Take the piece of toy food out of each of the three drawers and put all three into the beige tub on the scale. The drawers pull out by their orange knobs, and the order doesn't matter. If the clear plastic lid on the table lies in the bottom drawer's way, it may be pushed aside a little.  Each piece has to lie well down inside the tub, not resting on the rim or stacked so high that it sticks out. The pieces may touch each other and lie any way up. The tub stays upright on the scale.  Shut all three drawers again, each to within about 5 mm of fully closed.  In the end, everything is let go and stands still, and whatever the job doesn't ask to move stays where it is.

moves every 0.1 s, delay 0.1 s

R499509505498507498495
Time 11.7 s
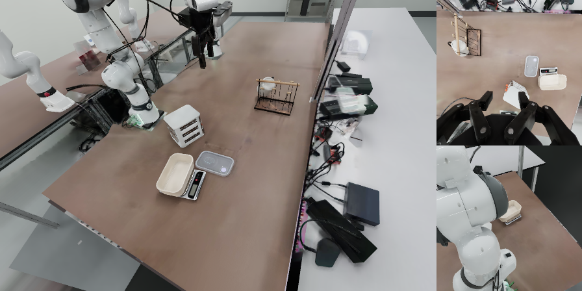C548 R483575430498600506465505407063e376514476

R498519510495515497495
R497527515493521495495
R494530518491524495500
R490529518490525494500
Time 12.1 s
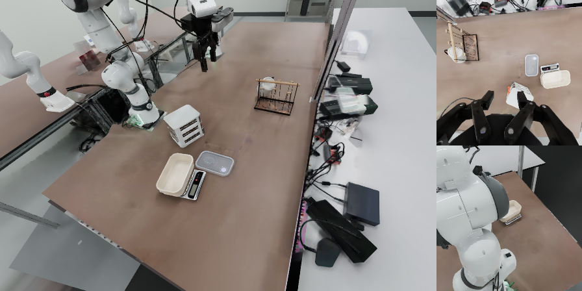C548 R485582433501600503449503414057e373514478

R488528518490525494500
R488528517490525494493
R488529516490525494493
R489529516489525493494
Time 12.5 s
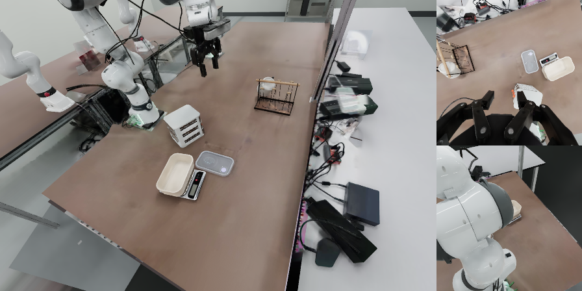C548 R484591439504600494429499430050e366513482

R489529515489526493500
R489529514489526493500
R489528513490526493500
R490528511490525493500
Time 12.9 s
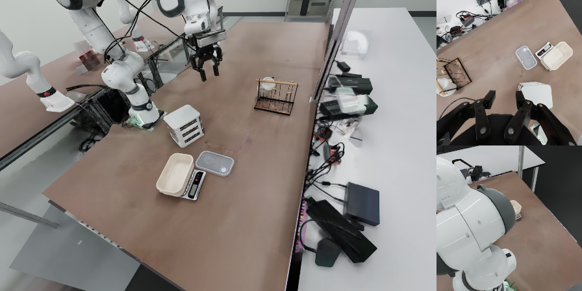C548 R482601445506598484413497451050e362513486

R491527510490525493500
R491527509489525495494
R492527510488526497494
R493527510488525498494
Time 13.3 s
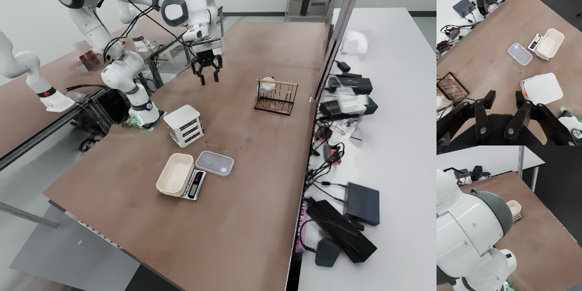C548 R480610450504596473403497475043e362514488

R496528510488525499500
R498529510489525500500
R498530509489526501500
R497530509490526503500
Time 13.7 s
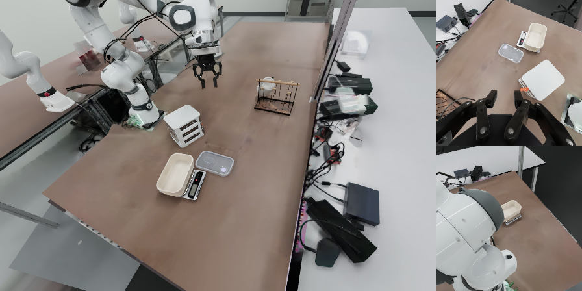C548 R478619455497593463400497500043e367514489

R498528510490526503500
R501527511490526503494
R503527511490526503494
R503527511490526503495
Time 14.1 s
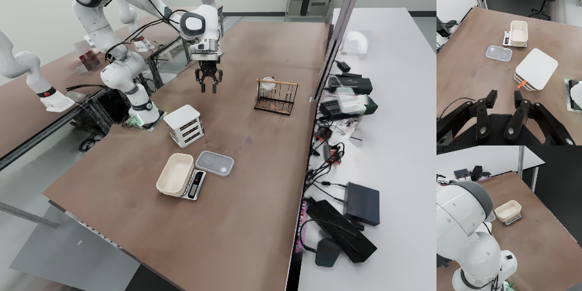C548 R475629460484588456404496526037e378515486

R503527511490526503500
R502527509490526504500
R501526508489526504500
R497527505490526504500
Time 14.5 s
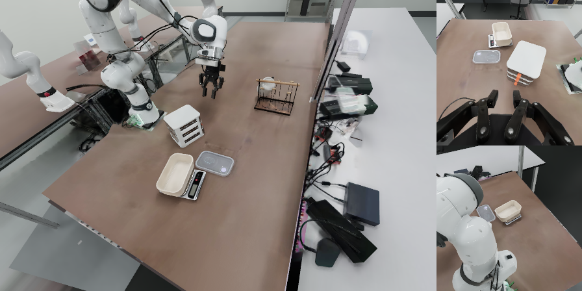C548 R473637463470584454414497551037e391518481

R494527502491524504500
R496520499493518503500
R495515493495514503500
R494509491496511502500
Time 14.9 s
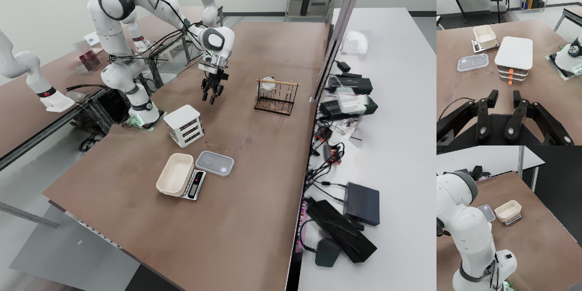C548 R470646464458580457427498568037e401522476

R493506490496509502500
R493504492497508502500
R494503494498507502500
R494502495498506502500e505503505
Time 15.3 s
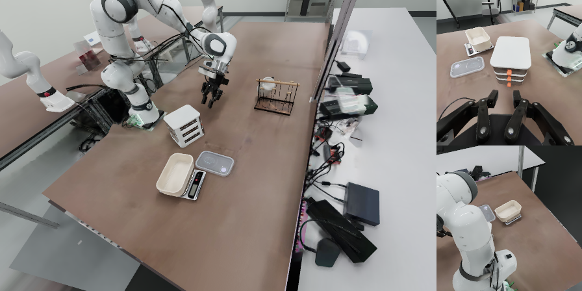C548 R468649461455579458432500573037e403524475

R494502495498506502500e505502506
R493503498499506502500
R493503501500506501500
R495502503500505501500
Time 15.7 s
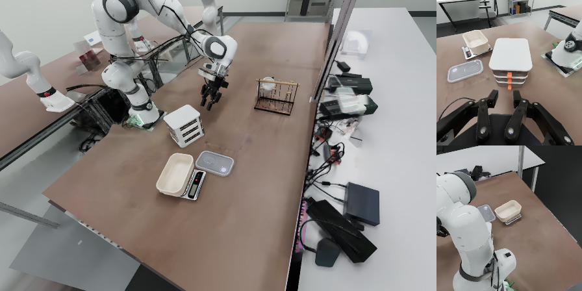C548 R466650458452577458435500576037e404524475

R496501503500504501500
R497500504501503501500
R498499505501503501500
R498499505
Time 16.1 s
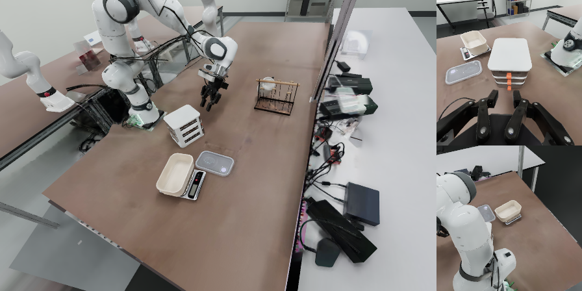C548 R465651458451577459436500577037e405524475

R499498504
R500498502
R501497501
R501498500
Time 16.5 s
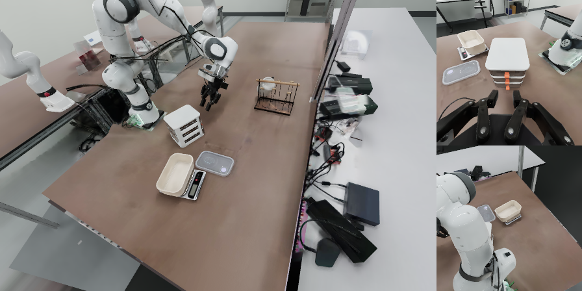C548 R465651459450577461438500578037e405525476

hold
hold
hold
hold
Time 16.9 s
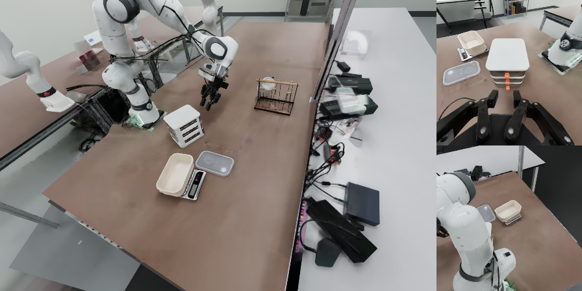C548 R465650459450577461438499578037e405525476

R493502495
R486502490
R481502486
R478502485
R479501485
R485500488501498498500
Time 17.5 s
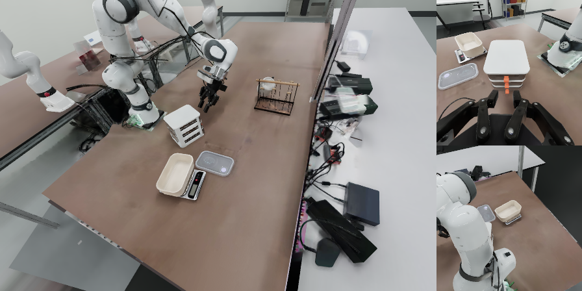C548 R461651456447575461440498580037e405524475

R488499490501497497500
R489500490501496497500e481489508
R489500490501496496500
R488500491502496497500
